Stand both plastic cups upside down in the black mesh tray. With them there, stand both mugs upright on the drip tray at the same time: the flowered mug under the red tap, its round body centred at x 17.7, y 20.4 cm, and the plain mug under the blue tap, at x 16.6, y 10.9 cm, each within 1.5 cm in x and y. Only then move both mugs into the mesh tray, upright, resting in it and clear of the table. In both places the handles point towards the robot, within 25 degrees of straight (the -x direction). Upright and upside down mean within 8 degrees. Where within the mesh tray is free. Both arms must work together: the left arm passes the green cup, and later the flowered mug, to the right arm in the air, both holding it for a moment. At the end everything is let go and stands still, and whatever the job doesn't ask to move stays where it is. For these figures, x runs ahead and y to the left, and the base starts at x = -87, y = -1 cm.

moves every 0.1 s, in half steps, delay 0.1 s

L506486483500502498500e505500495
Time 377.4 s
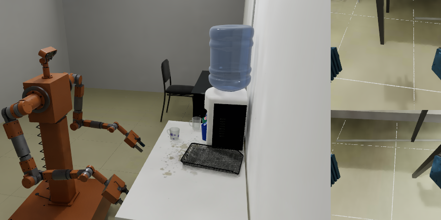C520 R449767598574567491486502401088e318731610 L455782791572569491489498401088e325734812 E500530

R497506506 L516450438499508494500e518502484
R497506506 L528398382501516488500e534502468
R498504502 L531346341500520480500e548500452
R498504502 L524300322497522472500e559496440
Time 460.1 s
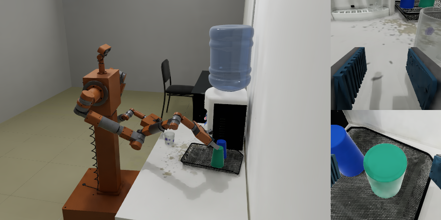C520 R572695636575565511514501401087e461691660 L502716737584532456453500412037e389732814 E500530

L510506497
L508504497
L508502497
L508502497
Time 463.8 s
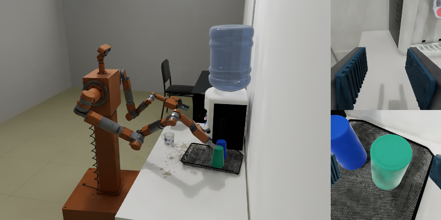C520 R566696640571570502510492401088e459695664 L545693786590526465463500407037e436727851 E500530

R428502551473512513500e474530535
R416494559473516511500e470530538
R405484564473520507500e465532541
R396476571476522501500e461532543
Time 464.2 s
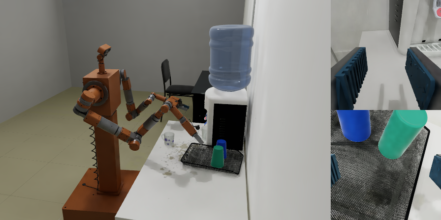C520 R547695651562575478498472404088e452701672 L545693786590526465463500407037e436727851 E500530

R390470576481524492500e459532541
R387468578486522488500e456530540
R384468577492520485500e458526537
R386472572498520480500e460524535
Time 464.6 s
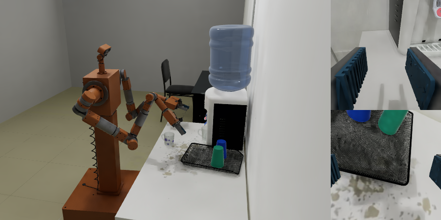C520 R522688667561567458478463410088e444707680 L545693786590526465463500407037e436727851 E500530

R395476565502516480500e463520531
R406484556506512481500e469516526
R421488546506510485500e474512521
R441494531507506489500e482508516
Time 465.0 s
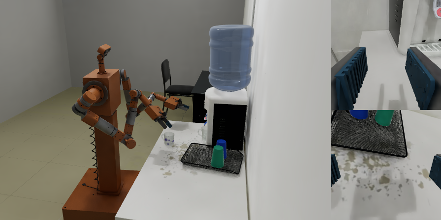C520 R501684679565559452463470412088e437711685 L545693786590526465463500407037e436727851 E500530

R468496518505502491500e487506508
R489498507e497502504
hold
hold
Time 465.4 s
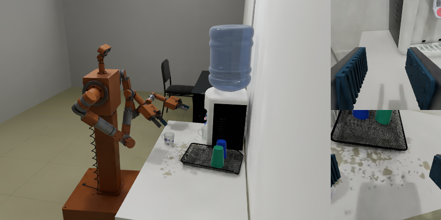C520 R496684681567558453461474412088e434712687 L545693786590526465463500407037e436727851 E500530

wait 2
R500504504e498502500
R500512514500504498500e488508503
R500524530501506494500e474516505
R497536545503506490500e462522505
R493546557502508486500e452526506
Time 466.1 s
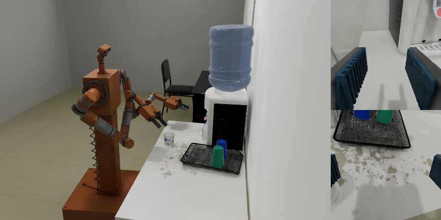C520 R496689687567555451456477413088e430715688 L545693786590526465463500407037e436727851 E500530

R488552568504506483500e447528509
R483556577506502483500e443526509
R477558579508500483500e443524509
R473558580508500483500e445520509
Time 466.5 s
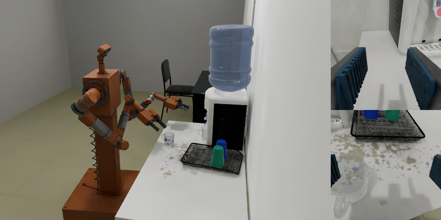C520 R493700703573548451450489414088e419720689 L545693786590526465463500407037e436727851 E500530

R473552576508498485500e449516508
R474544566508496487500e457514507
R476534549509496491500e466510504
R483522528505498495500e480506502
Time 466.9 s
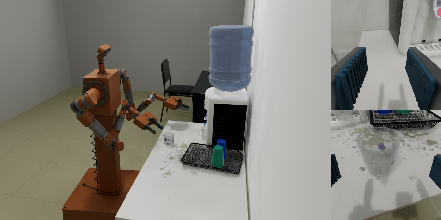C520 R488709717579543455451499413088e410723691 L545693786590526465463500407037e436727851 E500530

R493508511e492502501
hold
hold
hold
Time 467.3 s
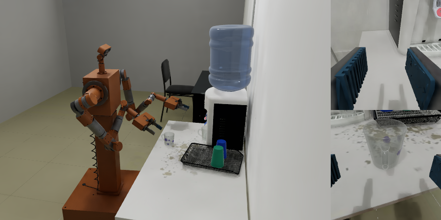C520 R487710718579542456451501413088e408724691 L545693786590526465463500407037e436727851 E500530

hold
R507508495500500500495
R513516492500498500495
R507512495498500500492
R507510493500500500492e486504500
R509514493500500500492e481506496
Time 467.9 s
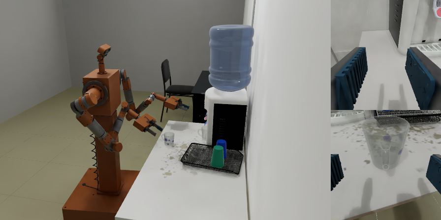C520 R490713718580542457452501412078e408725689 L545693786590526465463500407037e436727851 E500530

R507516493500500502492
R509512495500500500492
R509510493500500500492
R507510495500500500492
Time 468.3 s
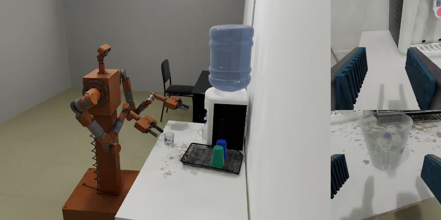C520 R491716716580542457452500412068e406725688 L545693786590526465463500407037e436727851 E500530

R505506495500500500492e486502502
R505506495500500500492e484502504
R505508495500500500492
R508506497500500500492
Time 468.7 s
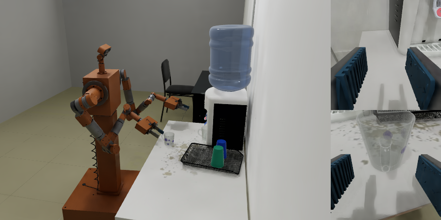C520 R493716716580542457452501412057e404726688 L545693786590526465463500407037e436727851 E500530

R507506495500500500492
R505504495500500500492
R505504495500500500492
R504504498500500500492
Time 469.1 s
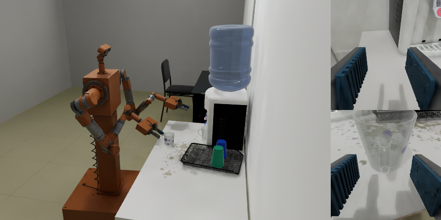C520 R494718715580542457452501412047e404726687 L545693786590526465463500407037e436727851 E500530

R504502498500500500492e493500505
R508502497500500500492e493500505
R507506495500502502495
R505504495
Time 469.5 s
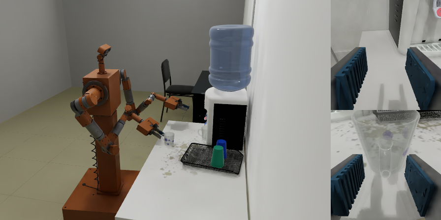C520 R495719714580542456452501412038e404726687 L545693786590526465463500407037e436727851 E500530

R506504497
R508504497
R506502497
hold
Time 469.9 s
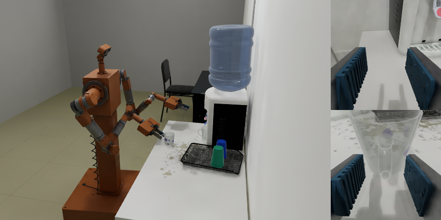C520 R496719713579543456452500413038e404726687 L545693786590526465463500407037e436727851 E500530

hold
hold
hold
R500500500500500500463
R500500500500500500463
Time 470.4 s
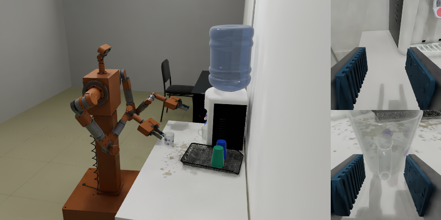C520 R496719713579543456452500413027e404726687 L545693786590526465463500407037e436727851 E500530

R500500500500500500473
R500500500500498500485
R500500500500500498491
R500502500500500500491
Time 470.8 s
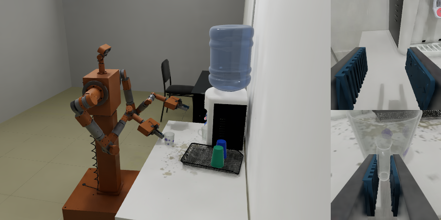C520 R497719713580542456452501412010e404726687 L545693786590526465463500407037e436727851 E500530

R500500500500500500491
R500488498
R500480500
R500476502
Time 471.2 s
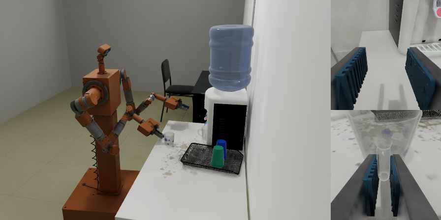C520 R496718713579543456451500413010e405726687 L545693786590526465463500407037e436727851 E500530

R500474502
R500474502
R500474500
R500484500
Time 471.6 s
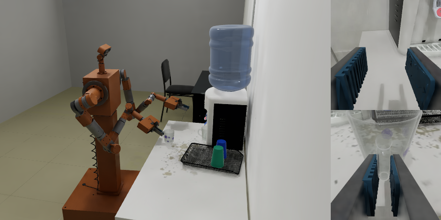C520 R496713713579543456451500413010e406725689 L545693786590526465463500407037e436727851 E500530

R502496500
hold
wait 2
R515500508498494500491e510498497
R557502525496484500491e533492492
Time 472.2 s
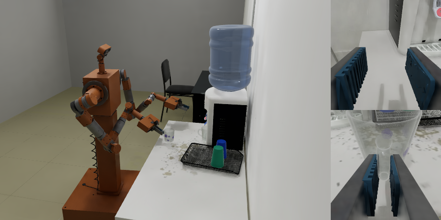C520 R498712714580543458453500411010e410724689 L545693786590526465463500407037e436727851 E500530

R606502542494474501491e563484486
R638500554492468503491e584474482
R650494556496464502491e596464478
R647484553502466500491e594460474
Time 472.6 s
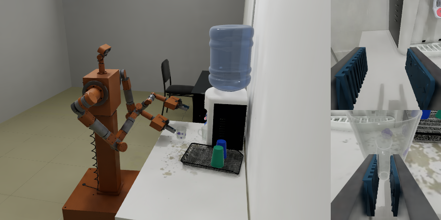C520 R525713727587543478477496403010e423719686 L545693786590526465463500407037e436727851 E500530

R630476543504472498491e584458480
R599472532506478499491e567462484
R558478517506488499491e541476489
R523490503e514492496
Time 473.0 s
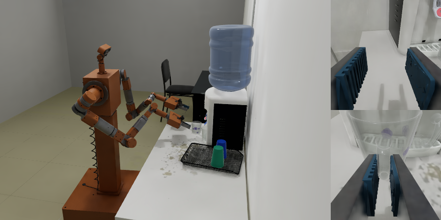C520 R547708734590543494494501400010e437713682 L545693786590526465463500407037e436727851 E500530

R504498500
hold
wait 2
R512502503
R523504503
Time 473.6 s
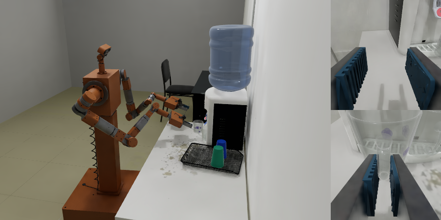C520 R548708734590543495494500400010e439711682 L545693786590526465463500407037e436727851 E500530

R527504503
R527502505
R525504503
R523504503
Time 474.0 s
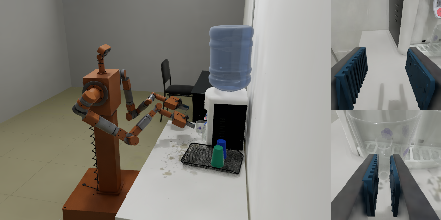C520 R554709735590543495494500400010e441709683 L545693786590526465463500407037e436727851 E500530

R514502502
R514500502
R518502502
R516502502
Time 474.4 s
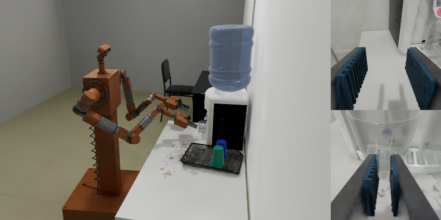C520 R558710736590543495494500400010e443707684 L545693786590526465463500407037e436727851 E500530

R514502502
R514502502
R514500502
R512500501
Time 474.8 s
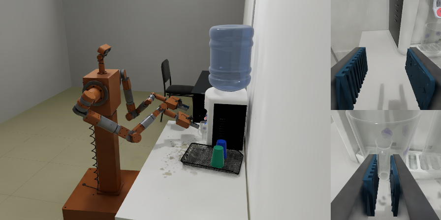C520 R561710736590543495494500400010e445705684 L545693786590526465463500407037e436727851 E500530

R506502501
R506502501
R508502501
R508502501
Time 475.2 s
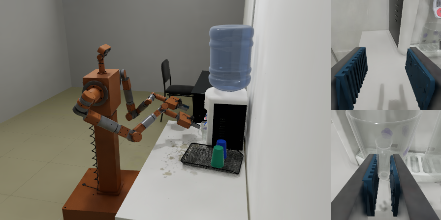C520 R563711736590543495494500400010e446704685 L545693786590526465463500407037e436727851 E500530

R508502501
R508502501
R506500501
R504502502
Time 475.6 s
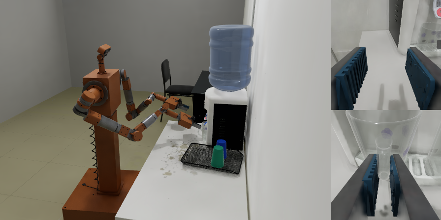C520 R564711737590543495494500400010e447703685 L545693786590526465463500407037e436727851 E500530

R504506502
R504508500
R502508500
R500508500
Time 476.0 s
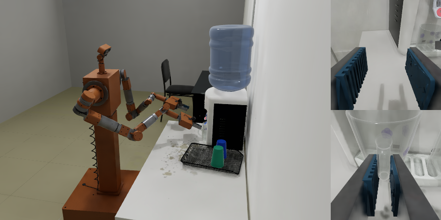C520 R565712737590543495494500400010e447703685 L545693786590526465463500407037e436727851 E500530

R500508500
R500504500
hold
hold
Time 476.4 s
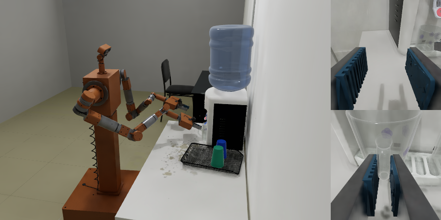C520 R565713737590543495494500400010e447703685 L545693786590526465463500407037e436727851 E500530

hold
R500502498500500500537
R500502500500500500537
R500500500500500500529
R500500500500500500517
hold
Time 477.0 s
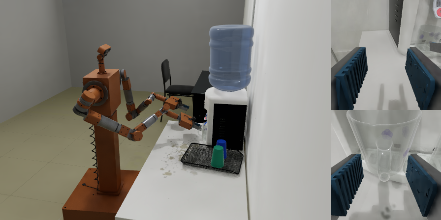C520 R565713737590542495494500400046e447703685 L545693786590526465463500407037e436727851 E500530

hold
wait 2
R490494499
R480488500
R478484503
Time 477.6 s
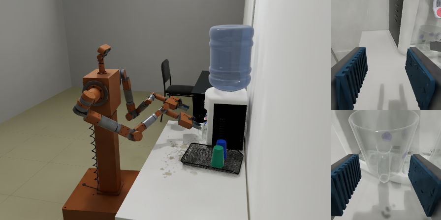C520 R563710737591542495494501400046e446704685 L545693786590526465463500407037e436727851 E500530

R478486503
R478486501
R478486501
R478486501
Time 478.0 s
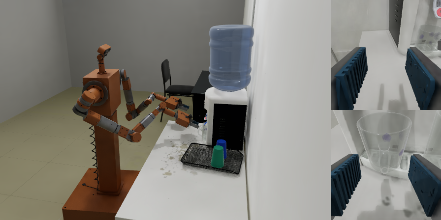C520 R558707737591542495494501400046e444705685 L545693786590526465463500407036e436727851 E500530

R478486503
R480486502
R488492501
hold
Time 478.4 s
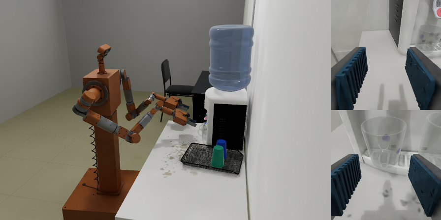C520 R555705737591542495494502400046e443707685 L545693786590526465463500407036e436727851 E500530

hold
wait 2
R492500455500508500500e497512476
R472500372500522500500e488534437
R465500361500524500500e484536431
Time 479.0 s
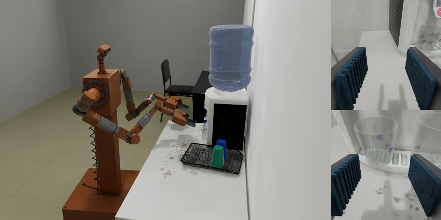C520 R551705726590542488487500401046e442709681 L544693786590526465464500407036e436727851 E500530

R482502432500512500500e492518465
R497502488
hold
hold
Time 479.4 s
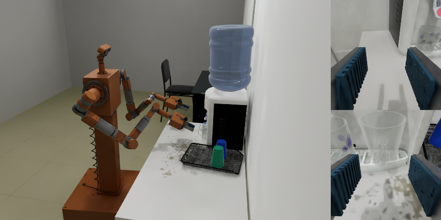C520 R549705716589542483481501402046e441712675 L545693786590526465463500407036e436727851 E500530

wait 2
R510506499
R516512498
R510508497
R510508499500498500493
R514510498500498500493
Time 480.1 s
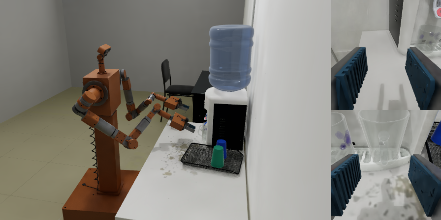C520 R551707716589542484482501402043e441712674 L545693786590526465463500407036e436727851 E500530

R512510497
R510508499500500500495
R512506499
R512506497
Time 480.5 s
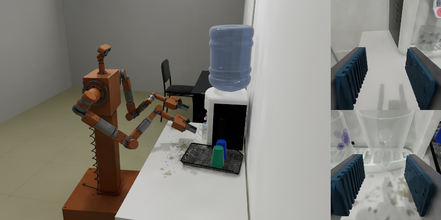C520 R554709716589542484482501402037e442711674 L545693786590526465463500407036e436727851 E500530

R508506497
R508504499
R508504499
R508504497
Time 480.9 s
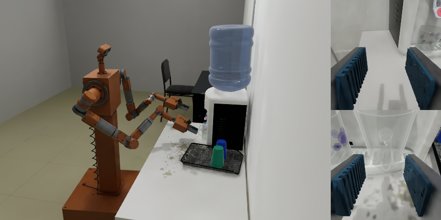C520 R556710716589542484482501402037e442711673 L545693786590526465463500407036e436727851 E500530

R508504499
R508504499
R506504499
R506502497
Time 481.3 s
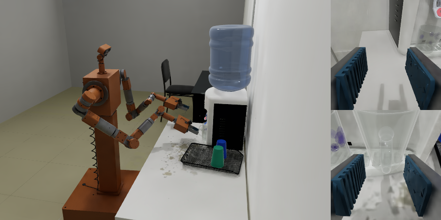C520 R557711715589542484482500402037e443711673 L545693786590526465463500407036e436727851 E500530

R508502497
R508504499
R508504499
R508504499
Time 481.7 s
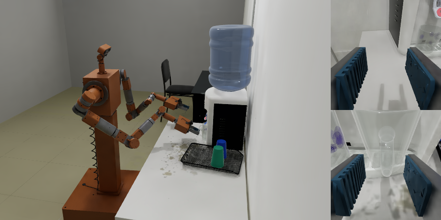C520 R559712715589542484482500402037e444710673 L545693786590526465463500407036e436727851 E500530

R506502499
hold
hold
hold
